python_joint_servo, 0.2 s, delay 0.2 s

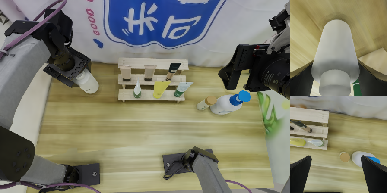R joints -29 63 85 -66 -22 -20, 244 -306 326, 77 0 -63, 1 -100 1, 87. L joints -10 106 92 -68 -7 -62, 356 161 131, 16 10 -98, 79 -61 6, 68. Camera 85 -20 663, 31 -9 -95, -11 -99 6
right.servo_j([-0.515, 1.094, 1.490, -1.152, -0.389, -0.353])
right.gripper.move(0.087)
left.servo_j([-0.170, 1.852, 1.598, -1.179, -0.126, -1.081])
left.gripper.move(0.068)

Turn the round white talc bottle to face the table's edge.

left.servo_j([-0.154, 1.980, 1.715, -1.252, -0.169, -1.285])
left.gripper.move(0.052)
